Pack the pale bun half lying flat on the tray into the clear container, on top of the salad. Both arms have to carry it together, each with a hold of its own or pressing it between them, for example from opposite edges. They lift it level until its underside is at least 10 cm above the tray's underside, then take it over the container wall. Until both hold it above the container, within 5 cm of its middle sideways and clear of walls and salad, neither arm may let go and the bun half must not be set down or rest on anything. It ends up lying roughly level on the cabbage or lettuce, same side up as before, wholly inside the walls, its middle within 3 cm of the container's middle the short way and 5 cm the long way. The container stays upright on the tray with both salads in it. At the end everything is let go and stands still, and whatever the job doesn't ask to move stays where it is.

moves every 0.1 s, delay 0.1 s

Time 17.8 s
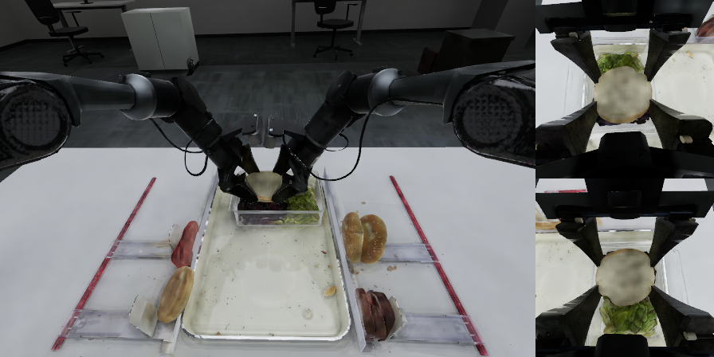C540 R502593355445584498501503600080 L492591356555584497497498400080

R500509499 L503506503
R500509499 L503507502
R499510499 L502508502
R499511498 L502509502
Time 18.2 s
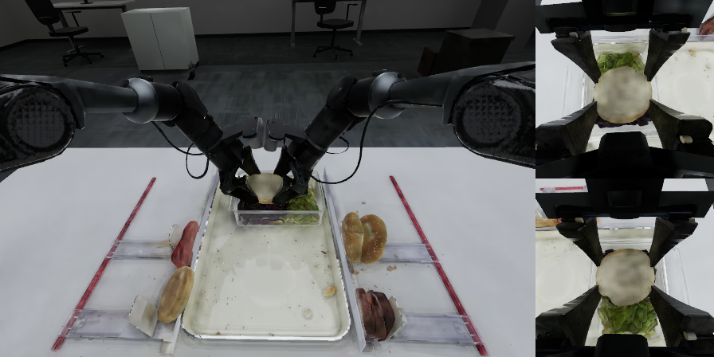C540 R503594355445584499502502600080 L492593356555583497496499400080

R499511498 L502508502
R499511498 L502509501
R499512498 L502509502
R499511498 L502509502
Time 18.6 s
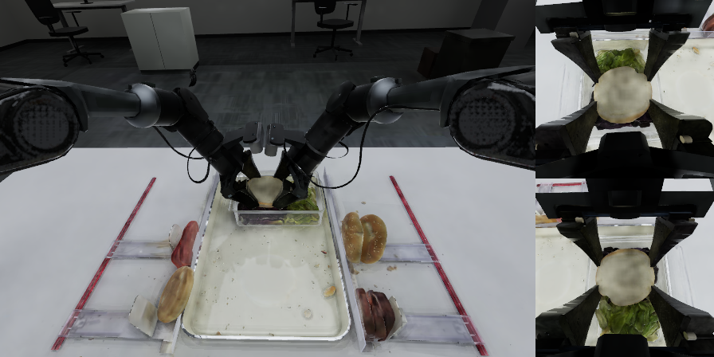C540 R503597355445584499502502600080 L492595356555583497496499400080

R499511498 L502509501
R499512498 L502509501
R499512498 L502509501
R499513497 L502510501
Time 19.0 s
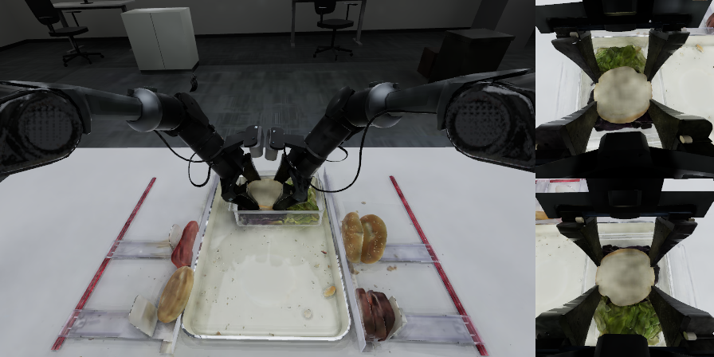C540 R503599355445584500502502600080 L492597356555583497496499400080

R499515497 L502512501
R500500500500500500490 L500500500
R500500500 L500500500
hold
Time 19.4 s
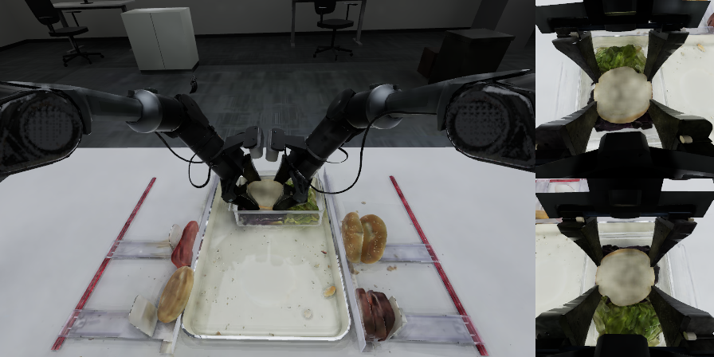C540 R503599355444583500502501600080 L492598356556583497496499400080

hold
R500502500500500500514 L500501500500500500514
R500502499500500500513 L500501500500500500513
R500502499499500500508 L501501500500500500508
R499502496
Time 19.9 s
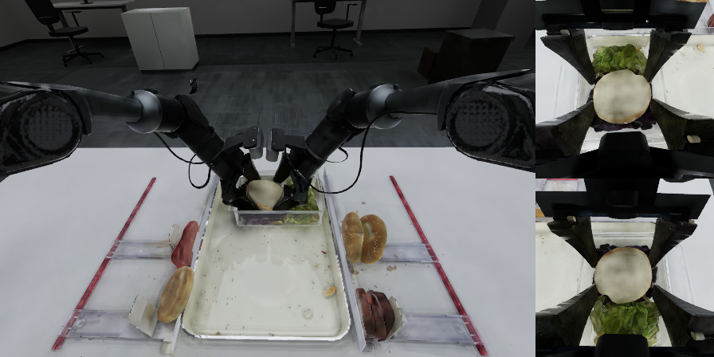C540 R503600356445583501501499600091 L492598356556583497497499400092

R499501496
R499501496
R501500496 L499498501
R502498496 L498496501
R506492496 L494490501
R510485496 L490484501
R517474494 L483472501
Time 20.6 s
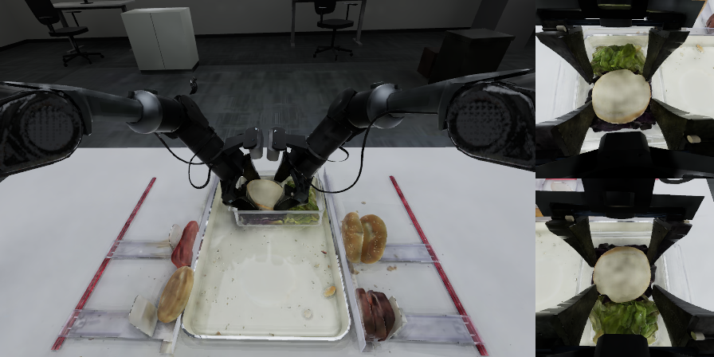C540 R504599357444583502502499600091 L492598356556583496497498400092

R523467492497500500500 L477463501
R526465485496499499500 L473459497
R526466479496499499500 L472458493
R522474475495499498500 L476466489
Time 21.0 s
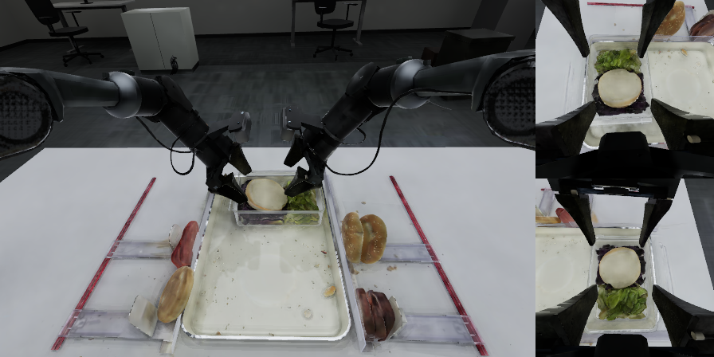C540 R510587357443582504503496600091 L486587355557582496497498400092

R517480474495499498500 L480474486
R511490479495499499500 L487485490
R506497485495499499500 L492492495
R504501489495499499500 L495496499
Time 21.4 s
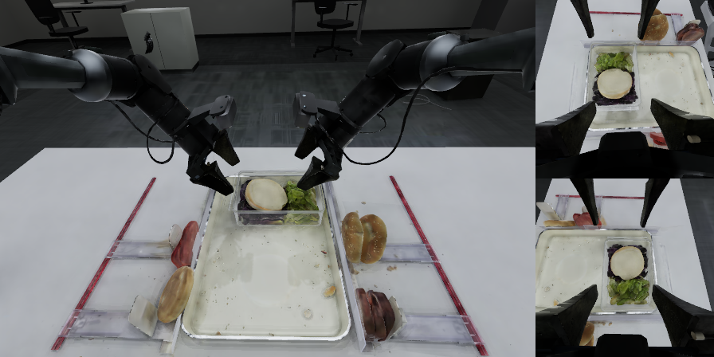C540 R515580352444582504503497600091 L481580351557582497497498400092

R502502490495500499500 L495497500
R502502491495500499500 L496497500
R502502491496499499500 L497497500
R502501491496499499500 L497497499
